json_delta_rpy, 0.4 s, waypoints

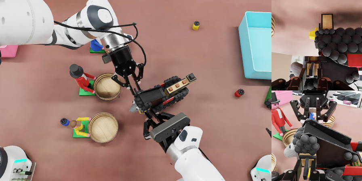R 190 -32 157, 73 46 -51, 53 -85 -1, 20. L 284 25 159, -75 -41 -52, 48 -88 0, 20. Camera -4 -1 896, 36 3 -93, 3 -100 -2

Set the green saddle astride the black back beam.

{"right": {"position": {"x": -25.5, "y": -30.5, "z": 27.6}, "rotation": {"roll": 0.2, "pitch": -0.1, "yaw": 0.0}, "grip": 0.22}, "left": {"position": {"x": 25.3, "y": 14.5, "z": 31.8}, "rotation": {"roll": 0.0, "pitch": 0.2, "yaw": 0.3}, "grip": 0.22}}
